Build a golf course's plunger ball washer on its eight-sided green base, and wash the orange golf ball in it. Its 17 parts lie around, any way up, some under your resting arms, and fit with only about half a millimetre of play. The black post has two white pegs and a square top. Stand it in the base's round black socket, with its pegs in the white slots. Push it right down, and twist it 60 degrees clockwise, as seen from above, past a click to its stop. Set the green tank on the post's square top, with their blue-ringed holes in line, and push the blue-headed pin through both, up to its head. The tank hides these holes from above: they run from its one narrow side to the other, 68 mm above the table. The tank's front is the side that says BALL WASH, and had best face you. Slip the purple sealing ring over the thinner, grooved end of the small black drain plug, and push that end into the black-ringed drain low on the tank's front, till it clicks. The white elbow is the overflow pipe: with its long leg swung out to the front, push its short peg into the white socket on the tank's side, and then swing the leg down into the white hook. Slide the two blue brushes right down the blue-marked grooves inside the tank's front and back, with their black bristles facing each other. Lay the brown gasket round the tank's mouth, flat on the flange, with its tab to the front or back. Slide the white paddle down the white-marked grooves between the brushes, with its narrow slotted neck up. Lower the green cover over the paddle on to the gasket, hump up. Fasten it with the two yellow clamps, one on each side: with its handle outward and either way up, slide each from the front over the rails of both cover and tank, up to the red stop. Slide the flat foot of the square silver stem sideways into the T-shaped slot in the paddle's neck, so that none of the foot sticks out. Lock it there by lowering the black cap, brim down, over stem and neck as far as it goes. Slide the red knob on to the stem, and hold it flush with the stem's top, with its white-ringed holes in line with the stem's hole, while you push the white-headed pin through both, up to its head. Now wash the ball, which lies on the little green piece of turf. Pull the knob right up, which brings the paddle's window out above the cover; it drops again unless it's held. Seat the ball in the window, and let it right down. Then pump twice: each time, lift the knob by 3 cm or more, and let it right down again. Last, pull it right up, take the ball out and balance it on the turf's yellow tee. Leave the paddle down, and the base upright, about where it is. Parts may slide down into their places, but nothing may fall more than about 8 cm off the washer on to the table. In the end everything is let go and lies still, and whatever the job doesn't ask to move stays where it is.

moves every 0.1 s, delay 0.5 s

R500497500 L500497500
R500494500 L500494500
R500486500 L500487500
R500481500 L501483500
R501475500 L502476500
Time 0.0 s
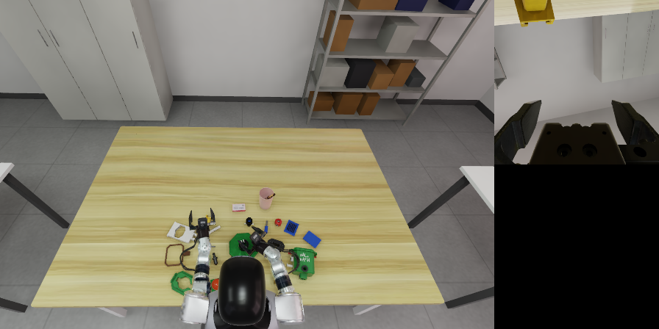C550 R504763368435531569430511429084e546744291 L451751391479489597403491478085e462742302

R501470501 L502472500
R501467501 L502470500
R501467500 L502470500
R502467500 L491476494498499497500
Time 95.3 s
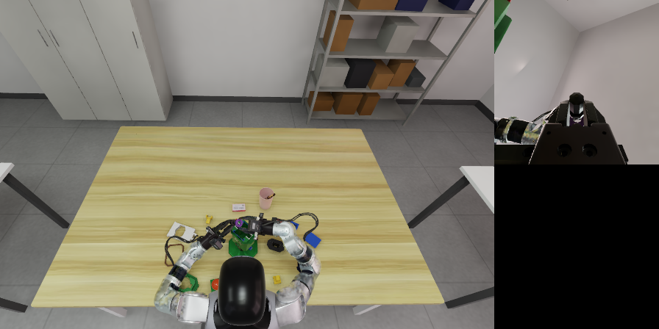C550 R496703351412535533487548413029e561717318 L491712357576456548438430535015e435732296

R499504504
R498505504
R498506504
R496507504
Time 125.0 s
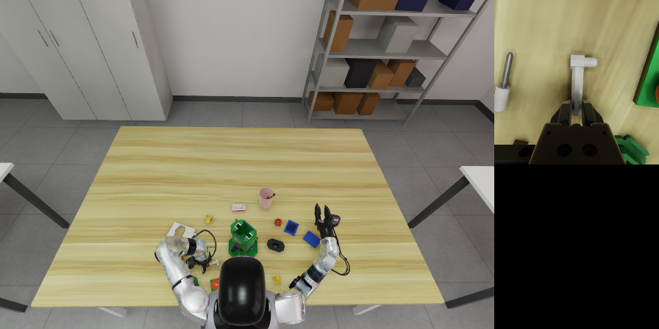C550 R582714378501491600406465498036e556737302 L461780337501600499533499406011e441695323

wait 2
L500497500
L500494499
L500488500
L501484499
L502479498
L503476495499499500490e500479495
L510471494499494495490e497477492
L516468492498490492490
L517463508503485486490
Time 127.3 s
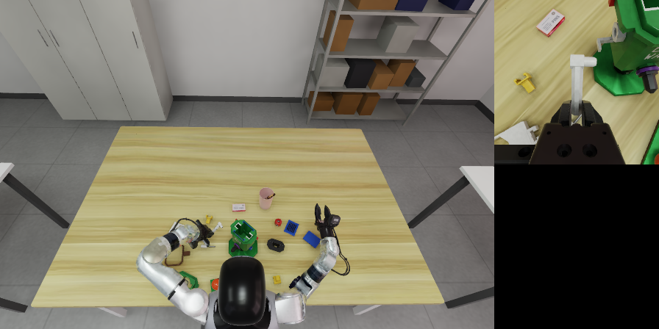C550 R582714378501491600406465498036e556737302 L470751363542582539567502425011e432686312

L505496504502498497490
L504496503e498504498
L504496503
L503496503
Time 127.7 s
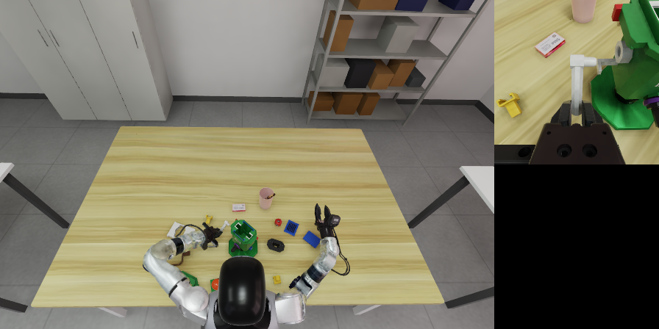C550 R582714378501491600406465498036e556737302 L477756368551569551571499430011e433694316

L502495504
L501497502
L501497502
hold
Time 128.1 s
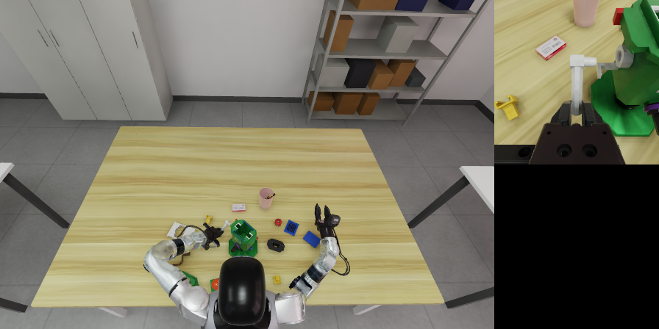C550 R582714378501491600406465498036e556737302 L478757368551568553573498431011e433695316

hold
hold
hold
hold
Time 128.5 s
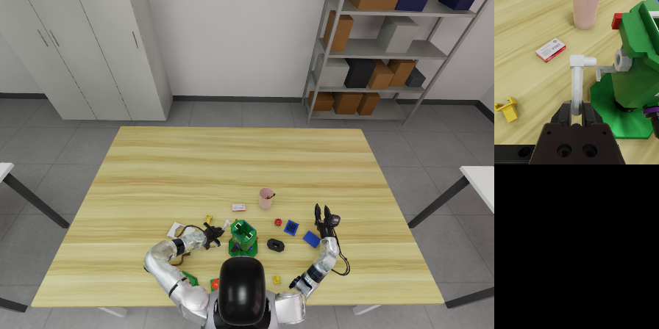C550 R582714378501491600406465498036e556737302 L479756369552567553573498431011e433696316

hold
hold
hold
hold
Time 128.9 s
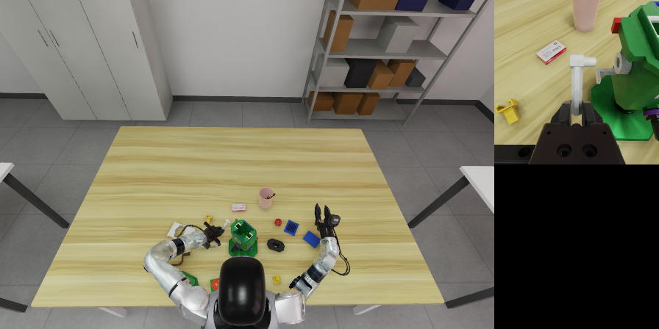C550 R582714378501491600406465498036e556737302 L479755369552567554573499431011e433696316

hold
L502500498
L505500496
L505500496501500499490
L507499495
L507498495
L507498496
L507498496501500498490
L507498496
L508498496
L505499498
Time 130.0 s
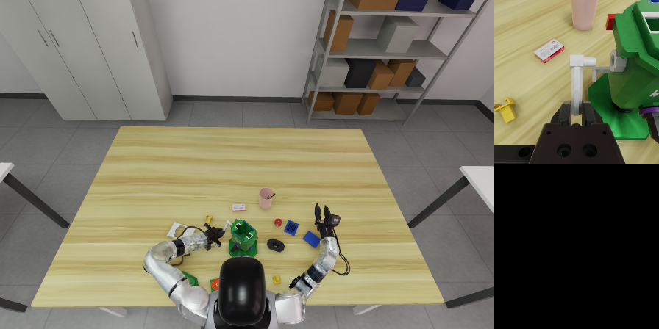C550 R582714378501491600406465498036e556737302 L480756367552566554573499432011e433696316

L503499499
L503499498
L504499497
L505499497
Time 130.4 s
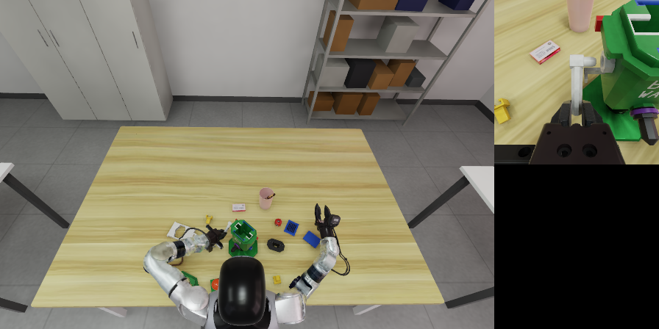C550 R582714378501491600406465498036e556737302 L482755366553565554573498432011e433696316

L505499498
L505499498
L505499497
L506499496
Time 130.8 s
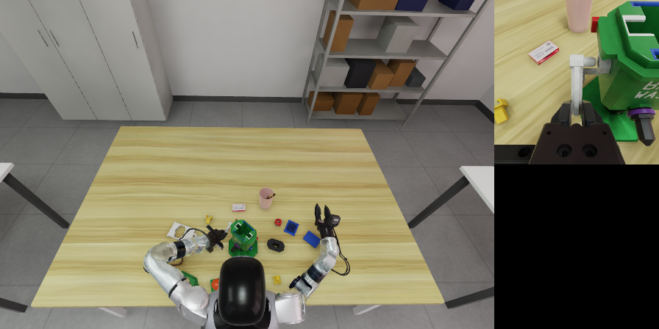C550 R582714378501491600406465498036e556737302 L483755365553565554573498432011e433696316

L508499495
L508499495
L508499495
L507499496
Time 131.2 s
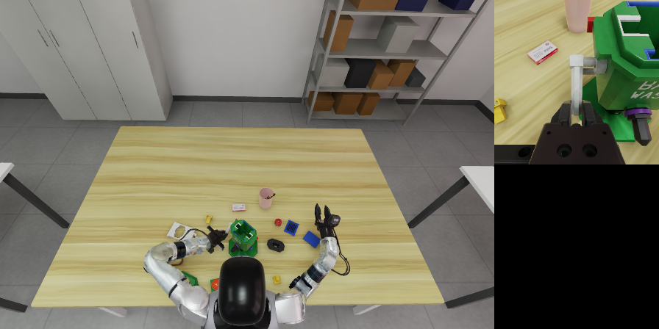C550 R582714378501491600406465498036e556737302 L483755365552565555573498432011e433696316

L507499496
L506499497
L505499498
L504499499
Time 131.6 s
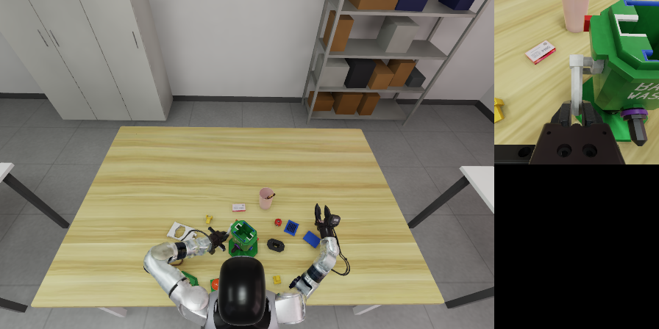C550 R582714378501491600406465498036e556737302 L485755363552565555573498432011e433696316

L504499499
L503499499
L503499499
L503499499
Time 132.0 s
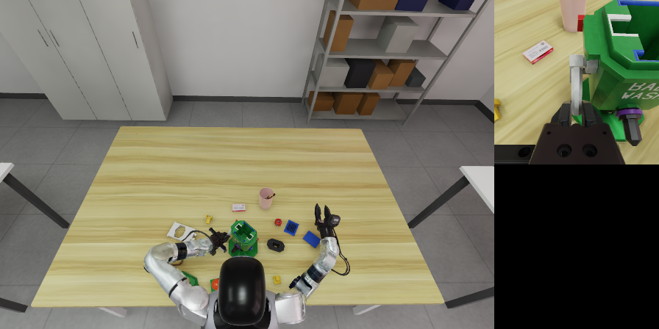C550 R582714378501491600406465498036e556737302 L486755363552565555573498432011e433696316

L502499500
hold
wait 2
L501501501504500497490
L502501503507500494490
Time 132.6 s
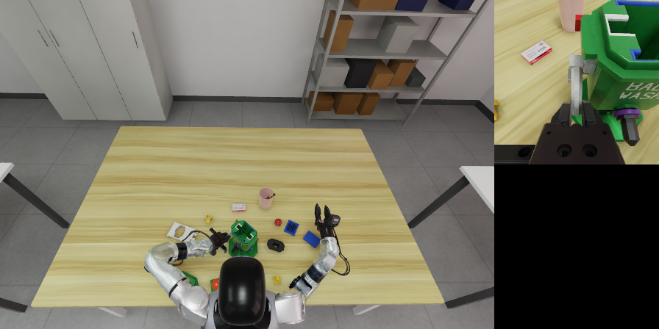C550 R582714378501491600406465498036e556737302 L486755362553565554573498432011e433697316

L502501504509500493490
L502501505509500493490
L502501505509500493490
L502501505509500492490
L502500505509500493490
L502500504509500493490
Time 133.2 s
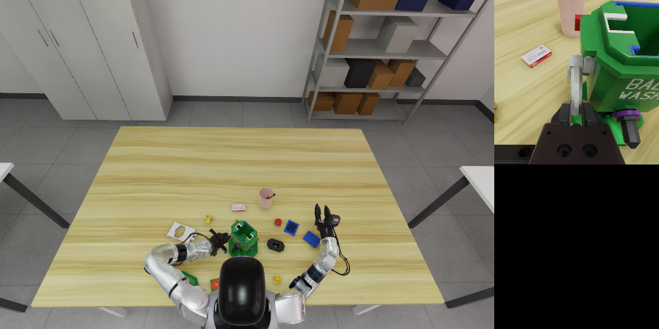C550 R582714378501491600406465498036e556737302 L487756363555560558573498432011e433699316

L502500505509500493490
L501500506509500493490
L499500505506500496490e506505505
L498499504504500498490e506499506
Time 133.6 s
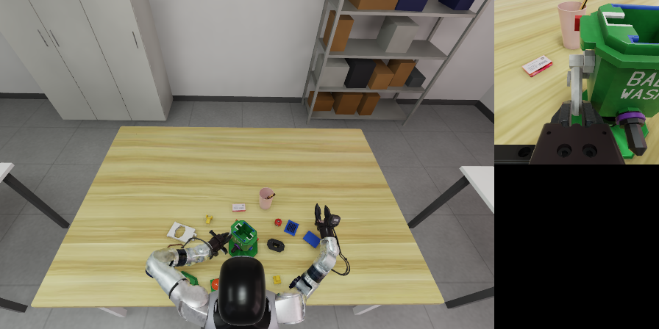C550 R582714378501491600406465498036e556737302 L488757364560549563573498432011e433704315

L496501501
L496500501
L497500501
L497500502
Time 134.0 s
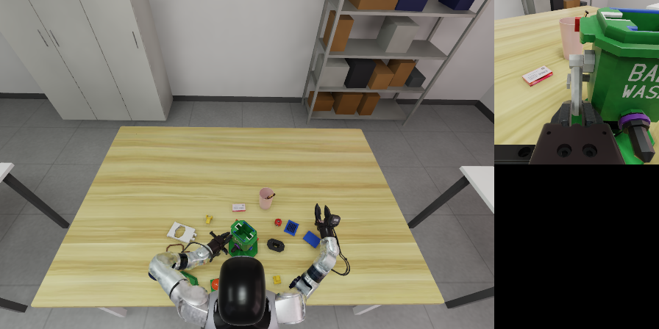C550 R582714378501491600406465498036e556737302 L489757365564537567573498432011e433710315

L498500502
L498500501
hold
hold
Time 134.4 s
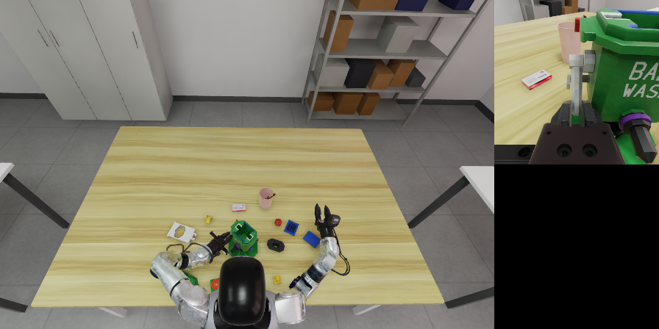C550 R582714378501491600406465498036e556737302 L489757365565534568572499431011e435710316

L499500501500500500514
L499500501500500500505
hold
L501502498
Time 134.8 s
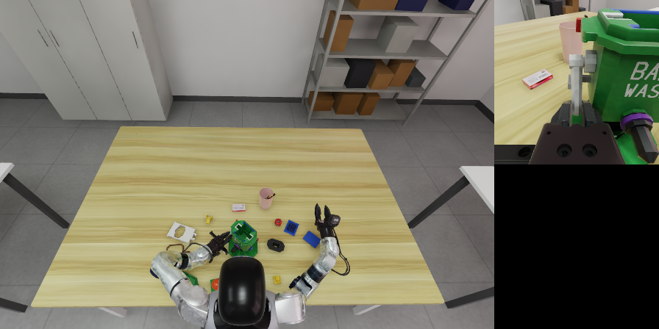C550 R582714378501491600406465498036e556737302 L489757365565534568573498431011e435710316

L501502498
L501502499
hold
hold
L500500500
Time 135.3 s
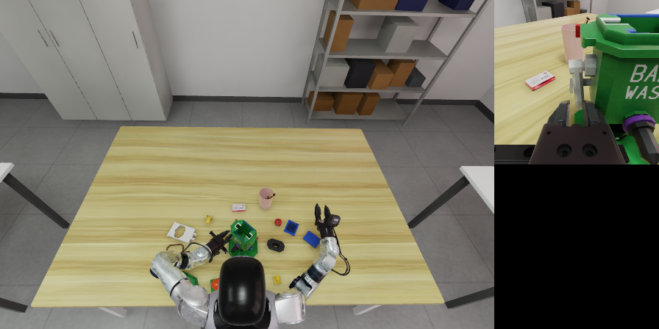C550 R582714378501491600406465498036e556737302 L488756366564534569573499432016e435710316

L498499498
L496498496
L495498495
L496498494e500493502
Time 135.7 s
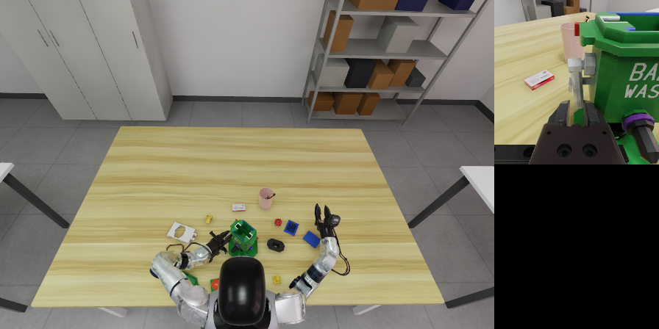C550 R582714378501491600406465498036e556737302 L488757366564534568573499432016e435709316

L496498493e501492503
L495500493
L496502495
L497501498
hold
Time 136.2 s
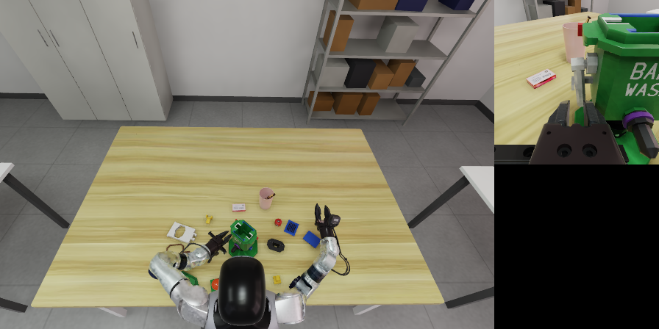C550 R582714378501491600406465498036e556737302 L487756365564534569573498432016e434709316

hold
hold
hold
hold
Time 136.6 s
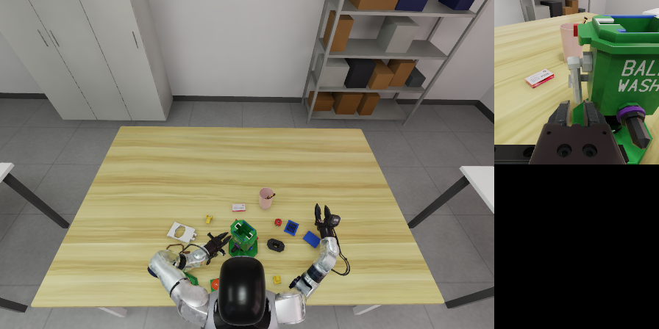C550 R582714378501491600406465498036e556737302 L486756363565534568572498431016e434707316

hold
hold
L500500500500500500485
L500500500500500500485
L500500500500500500495
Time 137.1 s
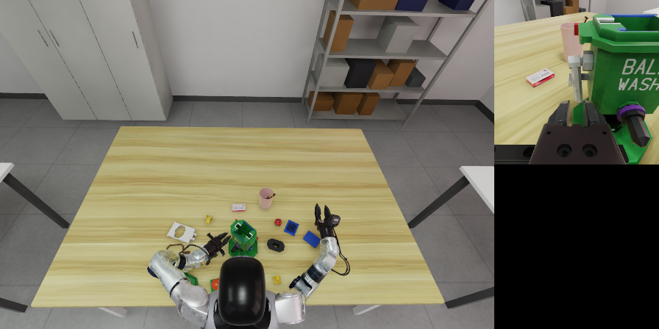C550 R582714378501491600406465498036e556737302 L486756363565534568573498431016e434707316

hold
hold
hold
L502501502
L505502503
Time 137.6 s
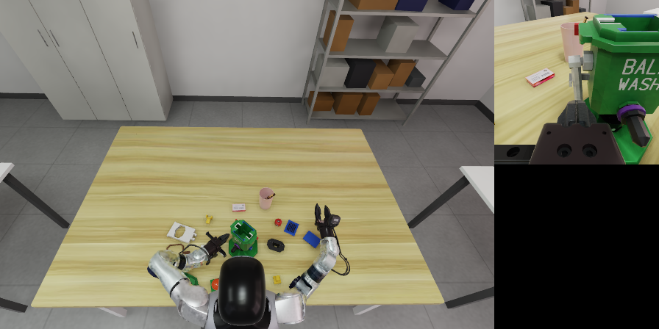C550 R582714378501491600406465498036e556737302 L486756363565534568573498431000e434707316

L506502505
L507503506
L505502505
L504502505e508499507
L503502504e507498507
L503503503
L501503502
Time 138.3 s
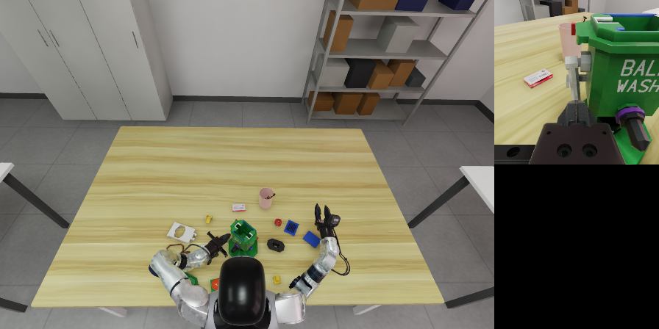C550 R582714378501491600406465498036e556737302 L487756364565534568572498431000e435707317

L502502503
L503502504
L503502504
L503501503
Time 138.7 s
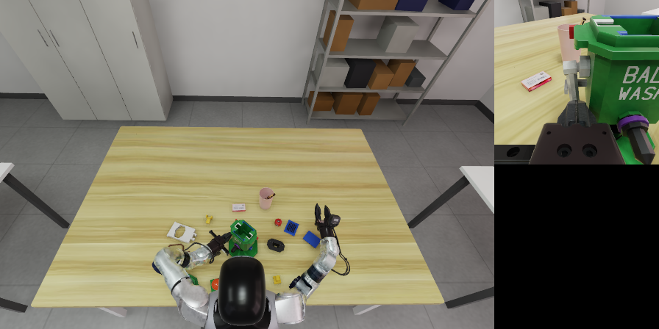C550 R582714378501491600406465498036e556737302 L489756365566534567572498431000e437708319

L502501501
hold
hold
hold
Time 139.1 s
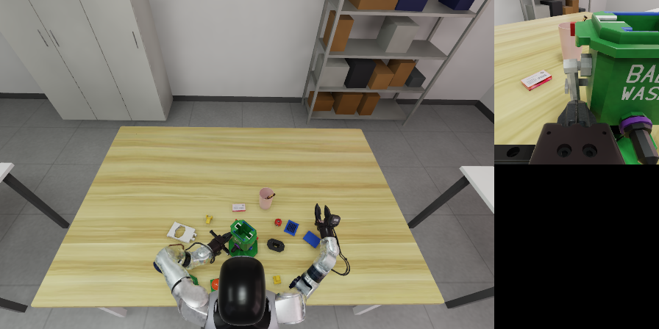C550 R582714378501491600406465498036e556737302 L490757366565534568573498431000e438708320

hold
hold
hold
L497499499
L494498497
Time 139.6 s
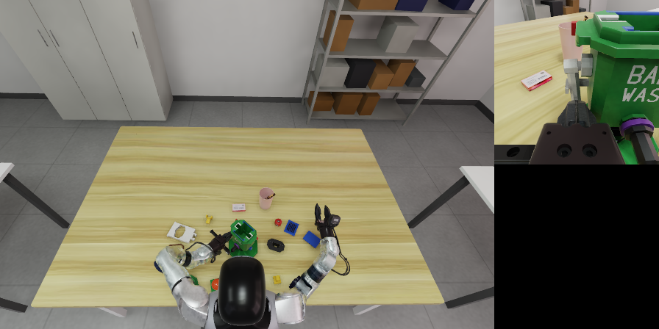C550 R582714378501491600406465498036e556737302 L490757366565534568573498432000e438708320

L492497496
L492496495
L493492499498507499500
L493487504496513498500
L491486508494515497500
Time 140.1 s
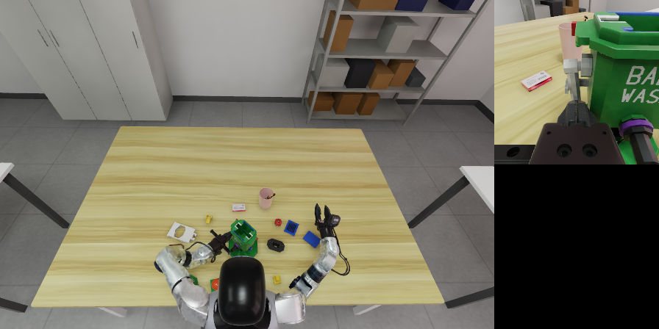C550 R582714378501491600406465498036e556737302 L490757367565534568573498432000e438708320

L490486510494515496500
L496485511494516495500
L501484514494515496500
L505482515494515496500
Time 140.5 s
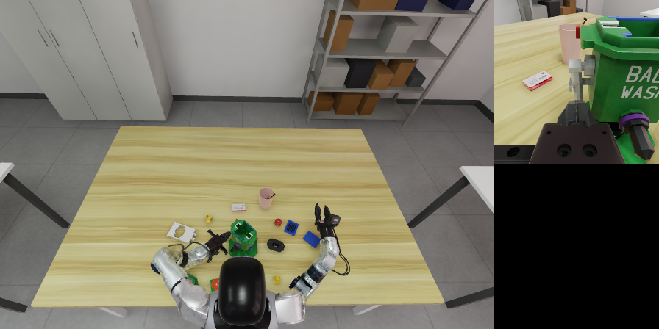C550 R582714378501491600406465498036e556737302 L488755366568534564569496428000e436706319

L505482515494515496500
L501487512496509497500
L498491509499503498500
L498492506
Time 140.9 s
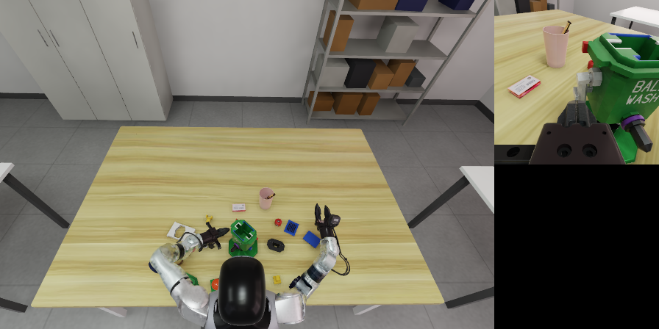C550 R582714378501491600406465498036e556737302 L486751368582535546553487416000e436703319

L499496503
L499497503
L499497503
L499497503
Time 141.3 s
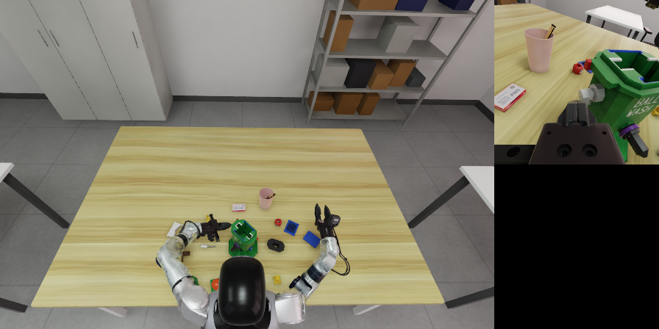C550 R582714378501491600406465498036e556737302 L488747371589535529538478410000e440704322

L500498501
hold
hold
hold
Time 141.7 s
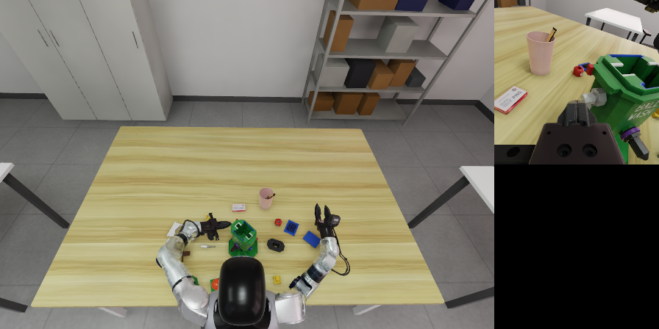C550 R582714378501491600406465498036e556737302 L488746372589534530538478410000e440704322

L502499499
L504500496
L503500496
L503502495
L502502496
L503502495
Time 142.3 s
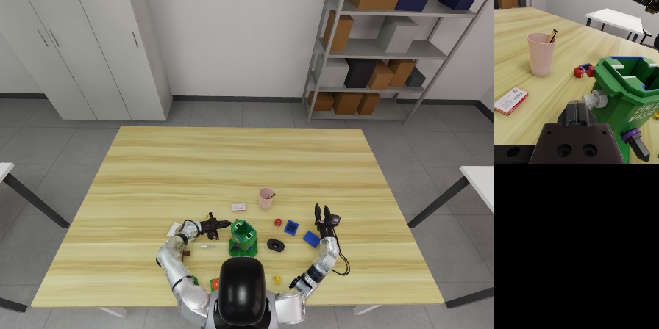C550 R582714378501491600406465498036e556737302 L488746372589533530538478410000e440703322

L503502495
L502502496
L501503496
L501503497
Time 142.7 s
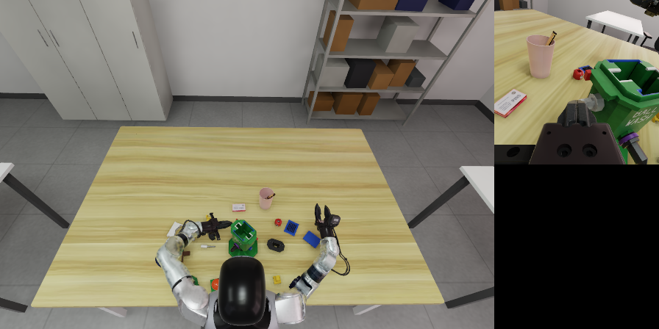C550 R582714378501491600406465498036e556737302 L489745371589533531539478410000e440703322

L501503497
L500503497
L501502497
L501502498
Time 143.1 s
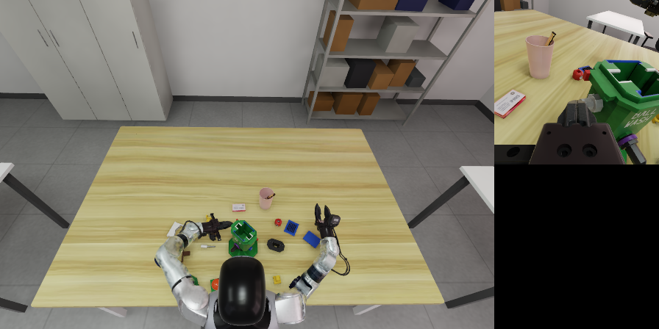C550 R582714378501491600406465498036e556737302 L490745371589533532539479411000e439702322

L500502498
hold
hold
hold
hold
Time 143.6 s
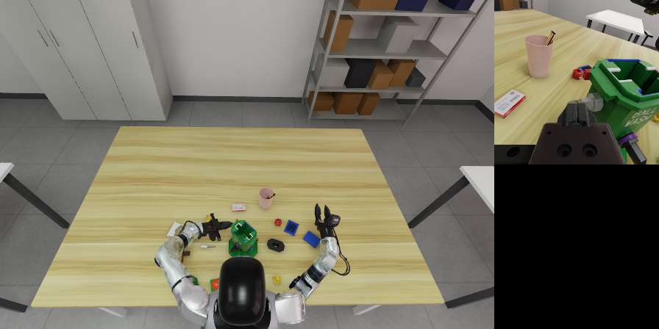C550 R582714378501491600406465498036e556737302 L490745371589533531539479410000e439702322

R501504502499501501540 L498500501
R502508503497501501540 L496500503
R504519506492503503534 L491500508
R505527509488504505515 L487500514
R509545511479508507506 L480491522498489492500
R511561513472511509500 L475484527495480485500
R513571509466515509500 L471477529493473478500
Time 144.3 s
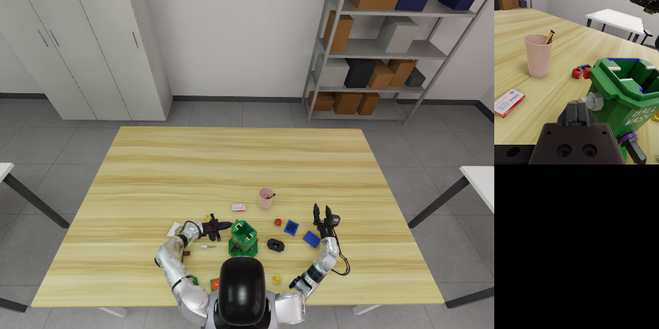C550 R583715378501492600406465498059e556737303 L490746370589533530538479410000e440702322

R513574504464517507500 L469474529491470474500
R511573494462518504500 L466471527491469471500
R510569487461518502500 L465472524490470469500
R504565478459515500500 L465471522491472467500
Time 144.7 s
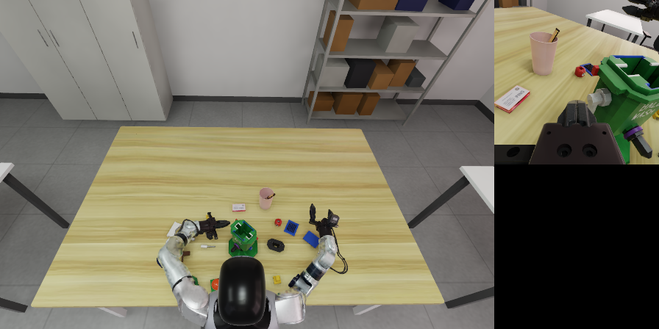C550 R585725381508509599409460511083e555736304 L485746374589531532541475412000e440705322

R500561472458513499500 L465471520491473466500
R494551471463507499500 L465471518491475465500
R491540473470504499500 L465472516491476464500
R493525480480501500500 L467473513491478463500
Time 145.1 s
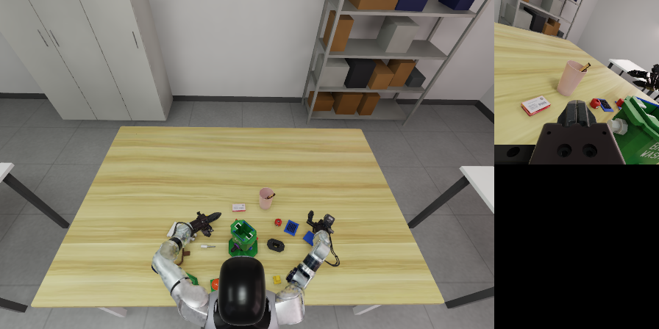C550 R590749381525549583418464545083e553733310 L475739382580511558556452433000e436706318

R495513489488500500500 L467475511491479462500
R497505496495500500500 L470475508492482461500
L471476507492483460500
L473478505492486459500
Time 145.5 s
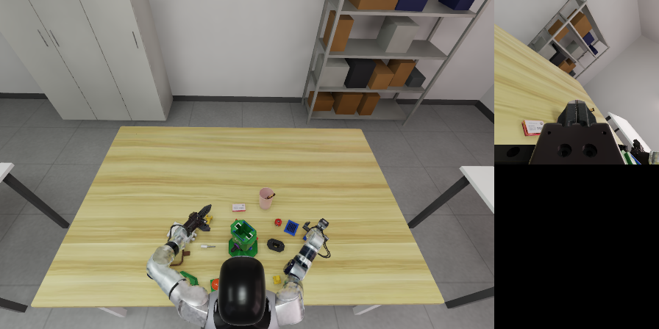C550 R589768372534580550426490567083e551729315 L464730387560492580548424456000e432706314

R500498501 L473479503492487459500
R500498501 L474482501492490458500
R500498501 L475484499492491458500e492500487
L476488497493493457500e492500486
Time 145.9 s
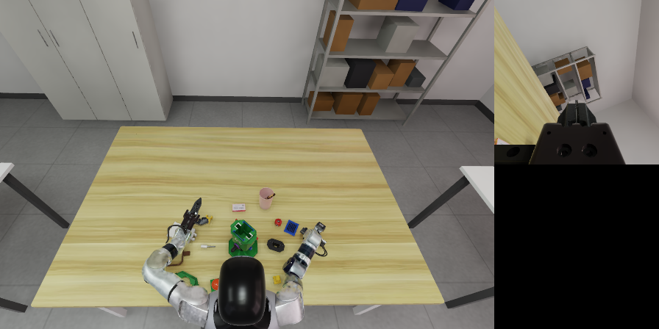C550 R588774368534586538427499568083e550728317 L453723390533480592519406473000e429705311

L476486496494494457500
L477486494495496457500
L476492492495498457500
L478494490497500456500
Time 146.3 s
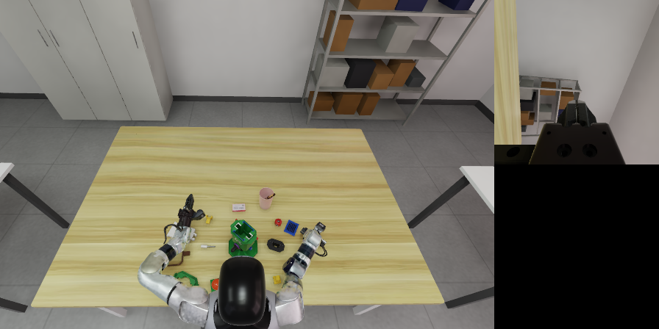C550 R588774368534586538427499568083e550728317 L444718391508480598476404483000e427704308

L479493489498501456500
L480492487501502456500
L482491486503503456500
L484489486506505456500
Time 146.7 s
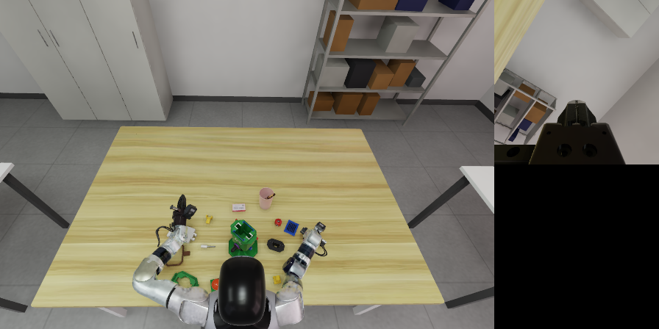C550 R588773368535586538427499568083e550728317 L435717389492490599435425487000e424703303

L484486485508506457500
L486485486510506463500
L487483488511505468500
L491483491511504477500e498505490
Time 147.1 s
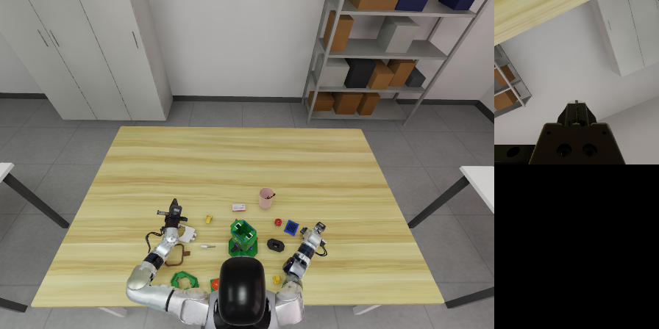C550 R588773368535586538427499568083e550728317 L428718384490500599406466490000e422701297

L492485493509503483500e498507490
L496484497507502491500
L499483501506501496500
L500490501503500499500
